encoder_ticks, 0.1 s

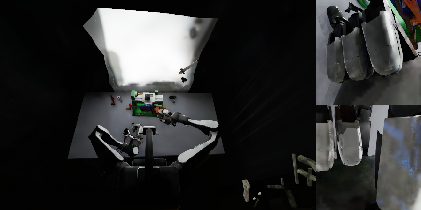R joints -31 -66 62 -23 -42 113, 472 -73 92, 88 47 -8, 2 15 99, 14, tips 40 94 67, 43 53 72, 26 76 4, 40 74 -8, 53 73 -26. L joints 61 -91 51 130 82 20, 350 180 34, 38 59 -71, 79 -61 -9, 89, tips 30 -133 73, 32 -18 78, 20 -73 12, 33 -72 -2, 47 -71 -16. Camera -172 -18 1301, 51 -3 -86, -1 -100 2
1690,1299,2757,1786,1574,3332,14,40,94,67,43,53,72,26,76,4,40,74,-8,53,73,-26,2746,1010,2626,3531,2981,2279,89,30,-133,73,32,-18,78,20,-73,12,33,-72,-2,47,-71,-16

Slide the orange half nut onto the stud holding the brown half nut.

1691,1295,2772,1795,1579,3321,0,40,94,67,43,53,72,26,76,4,40,74,-8,53,73,-26,2746,1010,2626,3531,2981,2279,94,30,-132,73,32,-19,78,20,-73,12,33,-72,-2,47,-71,-16
